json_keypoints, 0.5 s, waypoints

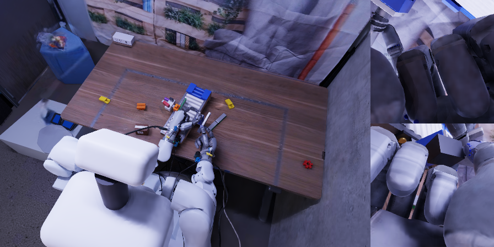R 456 -104 133, 67 71 20, -46 19 87, 13, tips -45 -153 236, -44 -174 237, -19 -136 143, 4 -133 146, 21 -137 140. L 518 -68 133, 57 -77 -28, 82 54 16, 13, tips -77 154 213, -77 177 215, -35 142 113, -14 142 110, 7 145 107. Camera -170 -242 1221, 48 18 -86, 34 -94 0
{"right": {"points": [375.9, -189.5, 108.9, 463.8, -106.8, 118.7, 448.9, -100.7, 147.1], "thumb": [-45.5, -153.2, 235.6], "index": [-43.9, -173.9, 236.6], "middle": [-18.9, -135.5, 143.5], "ring": [4.3, -132.6, 146.3], "little": [21.1, -136.9, 139.7]}, "left": {"points": [449.7, 25.1, 167.0, 531.6, -58.7, 136.1, 504.0, -77.0, 130.7], "thumb": [-77.2, 154.1, 213.5], "index": [-76.9, 177.1, 214.7], "middle": [-35.1, 141.8, 113.4], "ring": [-13.9, 141.7, 109.6], "little": [7.1, 145.0, 107.1]}}

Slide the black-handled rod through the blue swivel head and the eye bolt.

{"right": {"points": [376.0, -189.6, 109.0, 460.9, -105.6, 124.2, 451.8, -101.9, 141.6], "thumb": [-45.5, -153.1, 235.7], "index": [-43.8, -173.8, 236.5], "middle": [-18.9, -135.4, 143.7]}, "left": {"points": [450.9, 24.0, 170.1, 526.6, -61.9, 133.0, 510.1, -72.9, 130.2], "thumb": [-77.0, 154.0, 213.6], "index": [-77.0, 177.4, 214.8], "middle": [-35.1, 141.7, 113.6]}}
